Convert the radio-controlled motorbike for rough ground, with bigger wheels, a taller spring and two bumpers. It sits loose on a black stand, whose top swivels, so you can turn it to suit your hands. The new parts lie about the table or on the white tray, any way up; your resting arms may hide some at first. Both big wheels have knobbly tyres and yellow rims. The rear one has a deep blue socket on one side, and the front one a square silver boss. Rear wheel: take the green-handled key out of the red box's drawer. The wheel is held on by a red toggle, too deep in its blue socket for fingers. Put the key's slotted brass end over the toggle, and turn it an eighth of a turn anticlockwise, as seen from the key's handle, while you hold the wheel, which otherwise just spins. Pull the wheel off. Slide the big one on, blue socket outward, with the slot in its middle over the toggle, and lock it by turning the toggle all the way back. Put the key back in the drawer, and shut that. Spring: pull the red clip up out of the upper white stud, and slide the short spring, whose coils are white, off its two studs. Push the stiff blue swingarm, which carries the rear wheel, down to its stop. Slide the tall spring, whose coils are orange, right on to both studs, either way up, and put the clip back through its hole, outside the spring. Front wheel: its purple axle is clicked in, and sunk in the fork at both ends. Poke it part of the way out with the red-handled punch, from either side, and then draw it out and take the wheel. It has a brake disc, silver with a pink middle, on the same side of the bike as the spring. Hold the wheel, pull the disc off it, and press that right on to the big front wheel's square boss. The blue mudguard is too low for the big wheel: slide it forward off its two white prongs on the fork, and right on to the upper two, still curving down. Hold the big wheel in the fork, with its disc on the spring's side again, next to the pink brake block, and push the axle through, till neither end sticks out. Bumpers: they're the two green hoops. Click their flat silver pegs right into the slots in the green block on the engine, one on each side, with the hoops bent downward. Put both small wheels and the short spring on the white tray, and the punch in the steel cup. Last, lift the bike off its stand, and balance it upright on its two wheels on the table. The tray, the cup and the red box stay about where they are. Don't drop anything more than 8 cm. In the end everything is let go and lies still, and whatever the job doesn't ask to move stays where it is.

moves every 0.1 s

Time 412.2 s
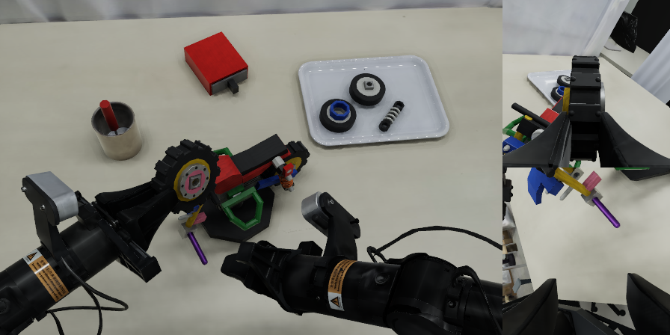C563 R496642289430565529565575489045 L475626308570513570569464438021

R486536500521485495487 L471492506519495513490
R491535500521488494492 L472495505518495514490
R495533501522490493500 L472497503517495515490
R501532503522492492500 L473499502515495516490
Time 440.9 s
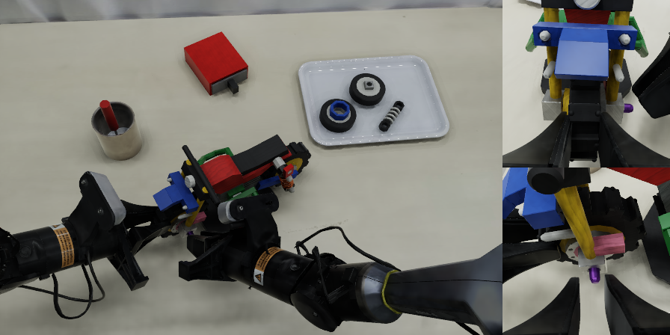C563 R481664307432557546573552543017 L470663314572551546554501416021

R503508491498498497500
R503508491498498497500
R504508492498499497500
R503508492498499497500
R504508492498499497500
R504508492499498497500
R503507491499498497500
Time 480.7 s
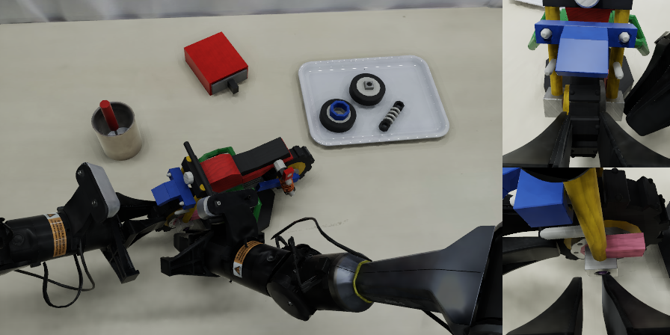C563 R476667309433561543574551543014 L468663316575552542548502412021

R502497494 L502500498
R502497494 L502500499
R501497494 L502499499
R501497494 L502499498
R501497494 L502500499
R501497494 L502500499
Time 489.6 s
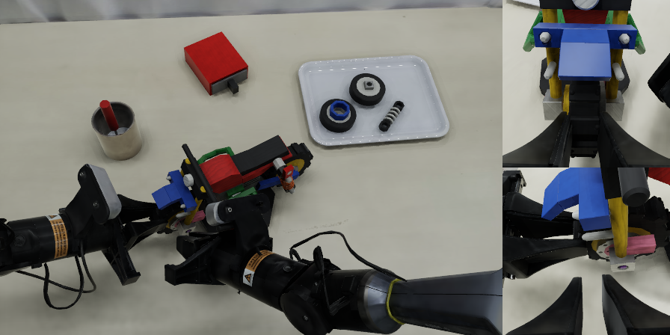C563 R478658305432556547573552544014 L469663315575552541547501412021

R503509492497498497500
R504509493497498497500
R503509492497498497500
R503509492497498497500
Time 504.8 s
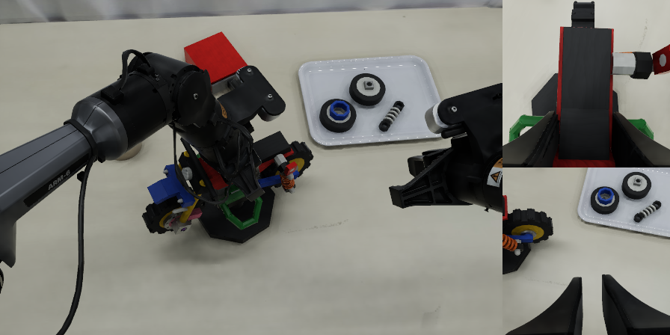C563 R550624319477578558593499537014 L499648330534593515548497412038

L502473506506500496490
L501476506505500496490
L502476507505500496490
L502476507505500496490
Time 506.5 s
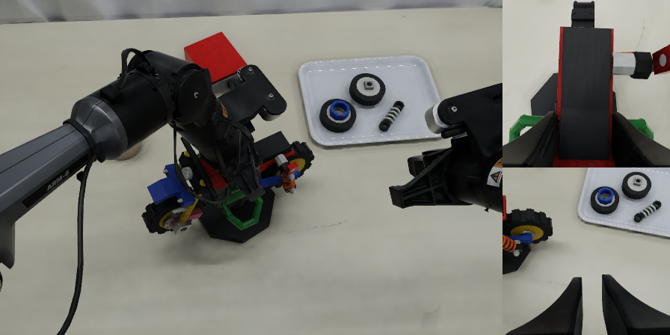C563 R550624319477578558593499537014 L499648329533593514548496412038

L500497501
L500491503
L500486506503499498490
L500485506504499497490
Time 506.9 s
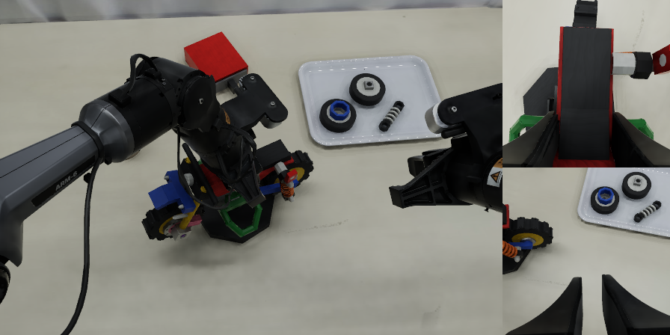C563 R550624319477578558593499537014 L499650328532594512548495412038

L500485506504500497490
L500485506504500497490
L500485506504500498490
L500478506504500497490
L499470505504500497490
L501463503504500497490
L502458501504499497490
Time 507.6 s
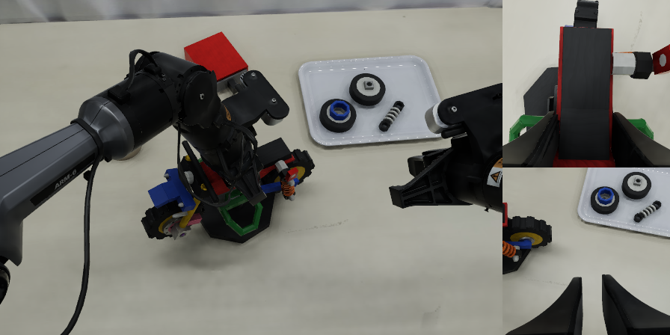C563 R550624319477578558593499537014 L499648328531594511548495412038

L509464489506499496490
L517471478508498494490
L522479469509498493490
L523484467509498491490
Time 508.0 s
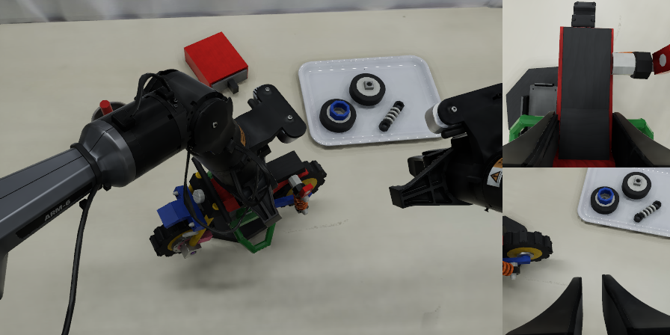C563 R550624319477578558593499537014 L504645318532594514548497412038

L521485472510498490490
L519484474510499489490
L518482477510499489490
L517481480509499489490
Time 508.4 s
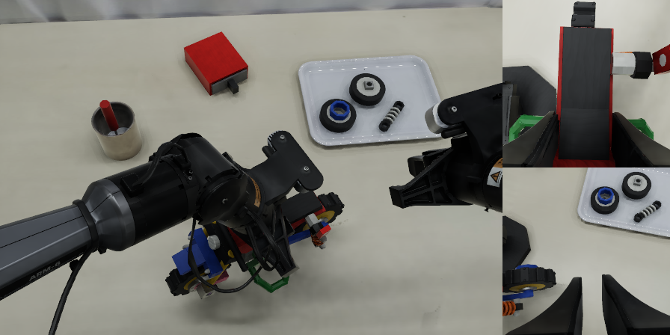C563 R550624319477578558593499537014 L509648306535592519548499413038

L513479491508499490490
L510484499507499490490
L509488503507500491490
L509490504506500491490
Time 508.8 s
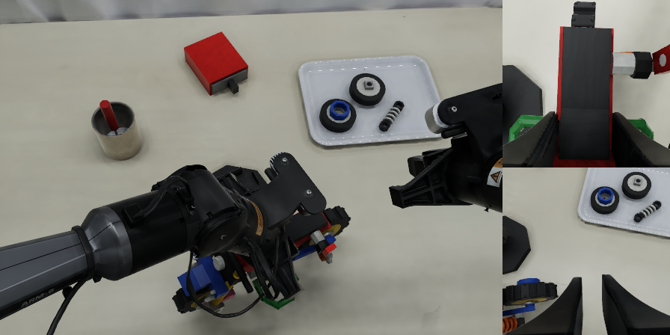C563 R550624319477578558593499537014 L511651302538590521549500413038

L509486505506500492490
L508485508506500493490
L508486509506500493490
L508487510506500493490
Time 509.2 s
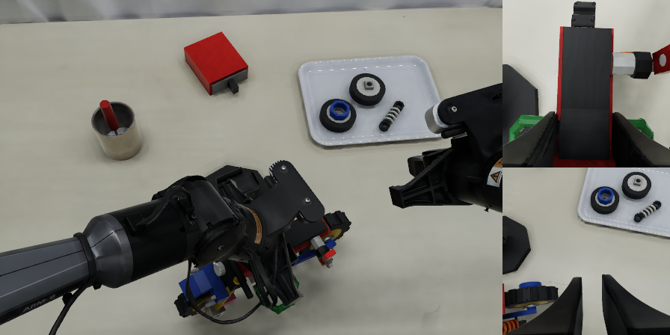C563 R550624319477578558593499537014 L511652301539590521549500413038

L508489510505500493490
L508490509505500494490
L508491509505500494490
L508488509505500494490
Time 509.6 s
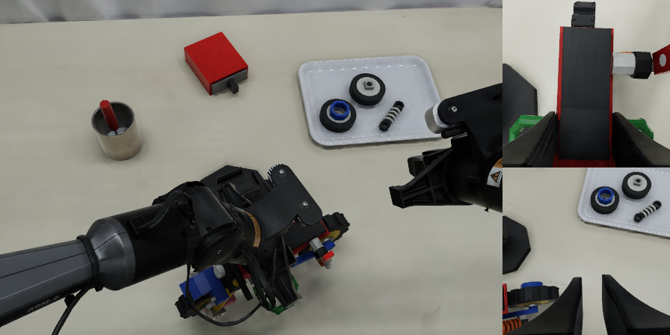C563 R550624319477578558593499537014 L511655301539589522549500413038

L508485509505500494490
L508483509505500494490
L508483510505500494490
L508483510505500494490
L508483509505500494490
L508483509505500494490
L508483509504500494490
L508483509504500494490
L508483510505500494490
L508483510505500494490
L508483510505500494490
L508483510505500495490
L500500500500500500490
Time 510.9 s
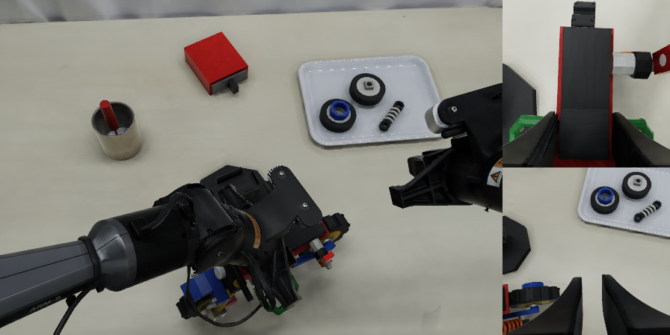C563 R550624319477578558593499537014 L511655301539589522549500413038

hold
L501497501
L503491504502500498490
L505486507503500496490
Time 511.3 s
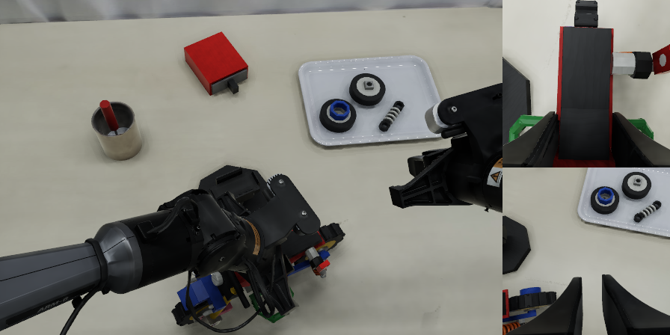C563 R550624319477578558593499537014 L510658299537591520549499413038

L505486507503499496490
L505486507503500496490
L504488507504500495490
L504490507504500494490
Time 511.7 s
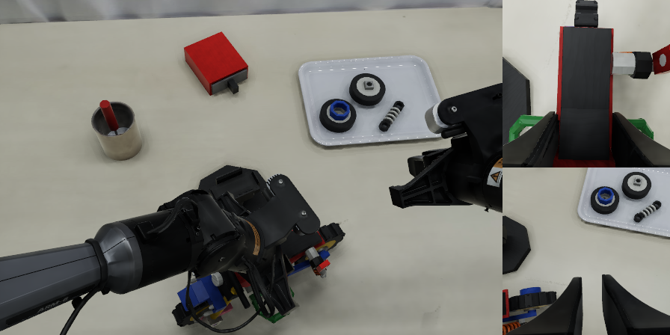C563 R550624319477578558593499537014 L510659299537591520549499413038

L504491507505500493490
L502491506505500492490
L502490506504500493490
L502488506503500495490
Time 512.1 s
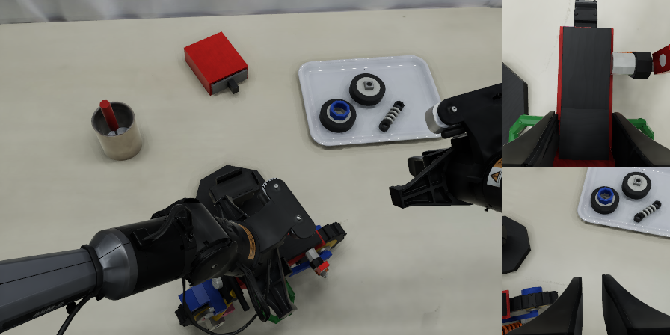C563 R550624319477578558593499537014 L510660299541589521549499413038

L502487507503500496490
L502487507503500496490
L502487507503500496490
L502487507503499496490
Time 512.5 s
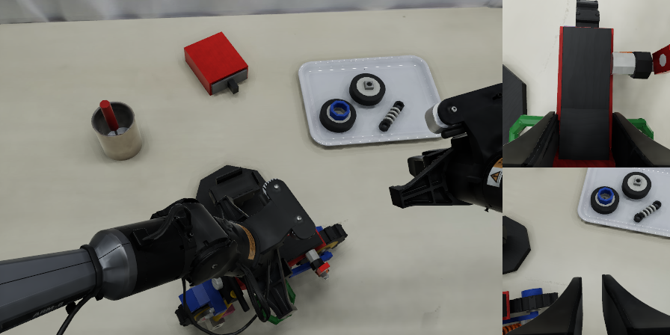C563 R550624319477578558593499537014 L510660299541589521548499413038

L502488507503499496490
L502488507503499496490
L502487507503499496490
L502487508503499496490
L502488508503499496490
L502488508503499496490
L502487507503500496490
L502487507503500496537
L502488507503499496537
L502488507503499497531
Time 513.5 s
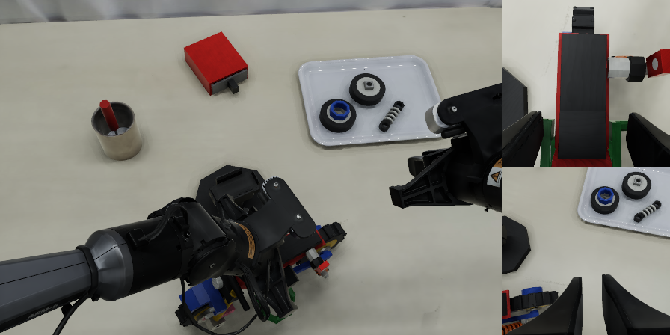C563 R550624319477578558593499537014 L511658299543588522549498413069

L501492506502499498511
L500493507
L499494506
L499494506
L495486504
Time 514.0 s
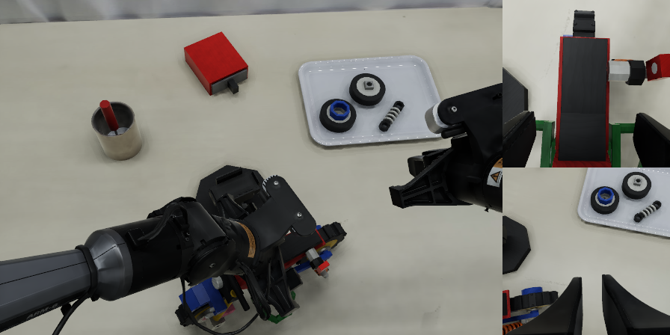C563 R550624319477578558593499537014 L511657299543587522549498413074

L492478502
L488473499
L486472498
L485470498
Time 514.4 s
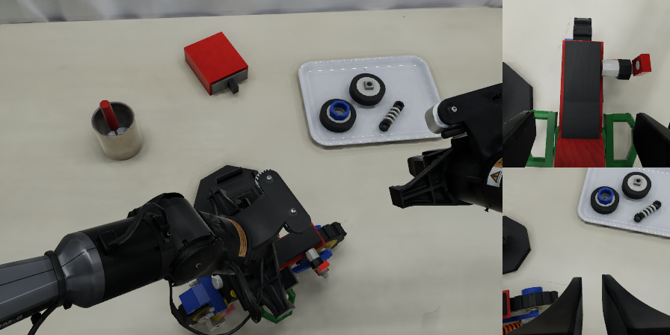C563 R550624319477578558593499537014 L509650298544587523549498413074

L485468497
L485464498
L486462498
L486457499
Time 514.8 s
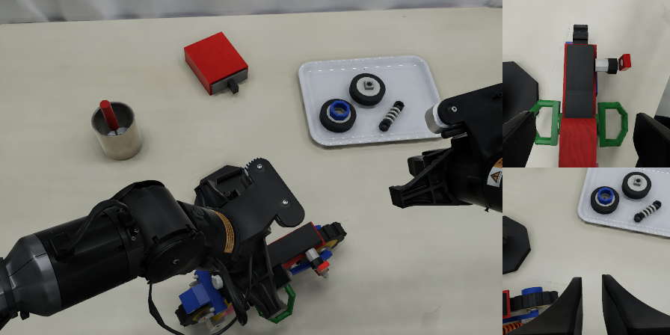C563 R550624319477578558593499537014 L506639296545587523549498413074

L486453499
L488467501
L491482502
L493494503
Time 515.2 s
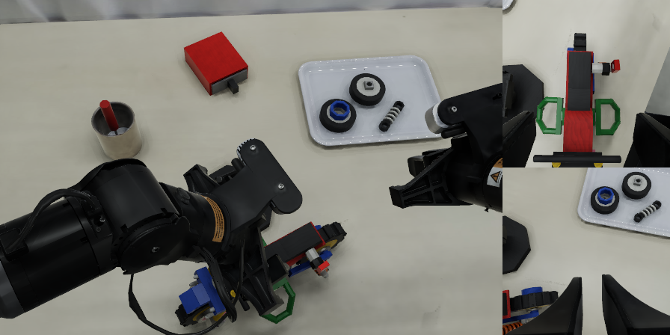C563 R550624319477578558593499537014 L504630295545586523549498413074

L495497504
L495496504
L496496504
L496497504
L496496504
L495496505
L496496505
L496496504
L496496504
L496497504
L496497504
L496497504
L496497504
L495497504
L495497505
L496497504
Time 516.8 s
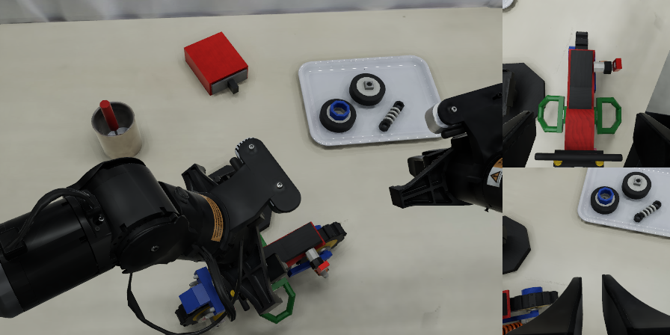C563 R550624319477578558593499537014 L504630295544587523549498413074

L497497503
L497497502
L497497502
L497497502
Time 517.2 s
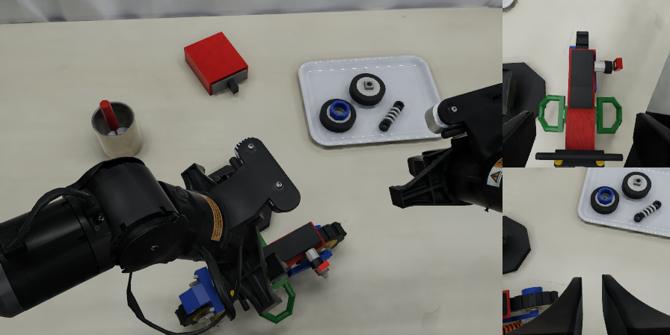C563 R550624319477578558593499537014 L504630295544587523549498413074

done
